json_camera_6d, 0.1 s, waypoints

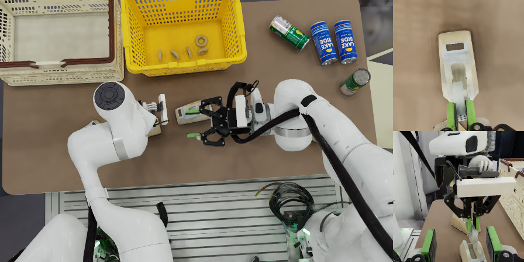R -20 -19 1226, -100 6 0, -6 -98 16, 59. L -193 -21 1322, 0 16 99, 27 95 -15, 11. Camera 1420, -1 -17 -99
{"right": {"position": [-0.020, -0.019, 1.226], "rotation": [-0.008, -0.165, -0.986, -0.061, -0.984, 0.165], "gripper": 0.059}, "left": {"position": [-0.193, -0.021, 1.322], "rotation": [0.964, -0.263, 0.042, 0.267, 0.951, -0.155], "gripper": 0.011}}

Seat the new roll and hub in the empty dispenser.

{"right": {"position": [-0.020, -0.019, 1.226], "rotation": [-0.004, -0.167, -0.986, -0.061, -0.984, 0.167], "gripper": 0.059}, "left": {"position": [-0.193, -0.020, 1.325], "rotation": [0.966, -0.254, 0.039, 0.257, 0.954, -0.157], "gripper": 0.000}}
